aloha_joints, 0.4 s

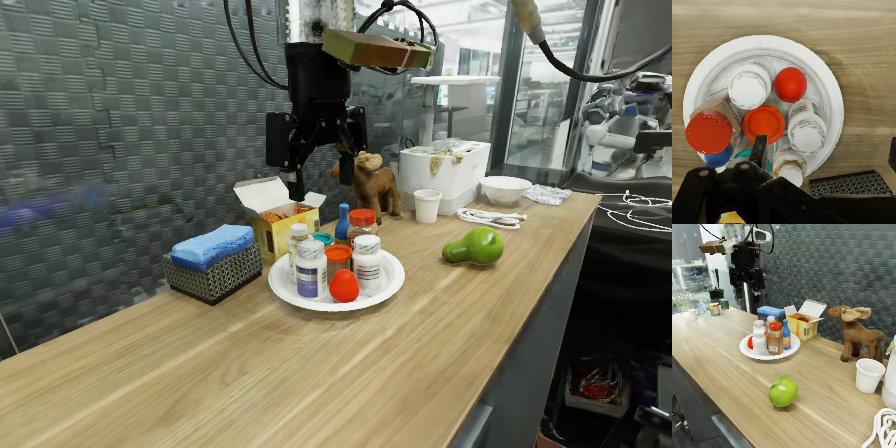R joints 15 13 -4 -102 1 114 11, 604 130 170, -1 1 -100, -1 100 1, 83. Camera 299 432 298, 64 -68 -37, -73 -68 -3
[0.270, 0.224, -0.062, -1.787, 0.009, 1.998, 0.188, 1.00]

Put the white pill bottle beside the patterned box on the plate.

[0.273, 0.234, -0.068, -1.772, 0.008, 1.993, 0.188, 1.00]
